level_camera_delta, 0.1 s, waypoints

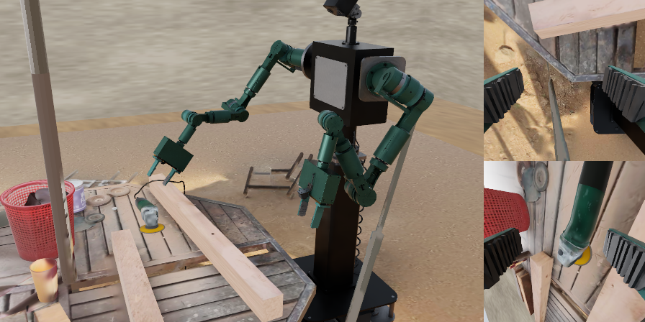R -356 756 1863, -55 75 -37, 63 66 42, 80. L 204 658 1299, -22 97 -9, -32 2 95, 80. Camera 929, 0 34 94, 100 0 0

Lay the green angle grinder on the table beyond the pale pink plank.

R499488508500500500501 L500500500
